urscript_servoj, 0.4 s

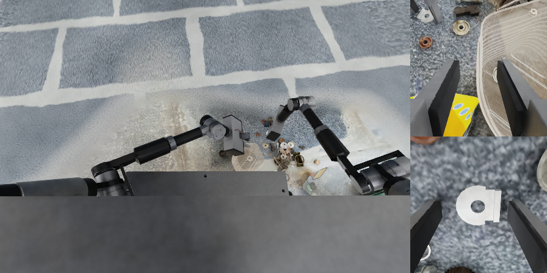R joints 126 -77 -119 -40 28 71 -57, 544 -345 17, -1 0 -100, 91 -41 -1, 44. L joints -104 -111 150 -51 -30 43 42, 446 -195 135, 0 -65 -76, -100 -1 1, 24. Torso joints 73. Base. Camera 146 0 984, 36 0 -93, 0 -100 0
servoj([2.1918, -1.3452, -2.0854, -0.7024, 0.4954, 1.2338, -1.0001]) # right
rq_move(119) # right
servoj([-1.8223, -1.9363, 2.6209, -0.8961, -0.5173, 0.7503, 0.7372]) # left
rq_move(181) # left
set_torso([0.073])
set_base([0.000, 0.000, 0.0000])

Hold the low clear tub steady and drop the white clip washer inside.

servoj([2.1955, -1.3507, -2.0868, -0.6815, 0.4952, 1.2199, -1.0047]) # right
rq_move(120) # right
rq_move(179) # left
set_base([0.000, 0.000, 0.0006])
